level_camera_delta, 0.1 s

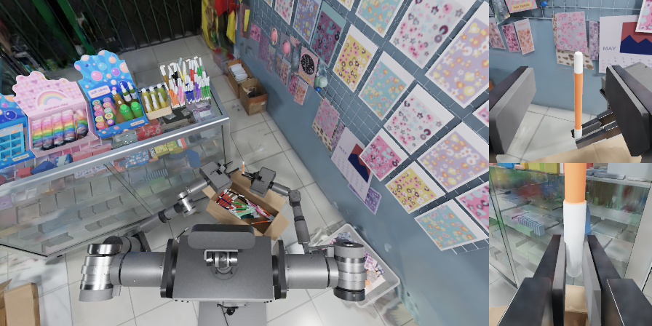R 30 1290 641, -86 16 48, 48 0 88, 8. L -28 1147 612, 74 25 62, 64 0 -77, 38. Camera 1101, 2 88 48, 100 -2 0

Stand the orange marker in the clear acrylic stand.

R494492507502500504492 L499497501499500499501
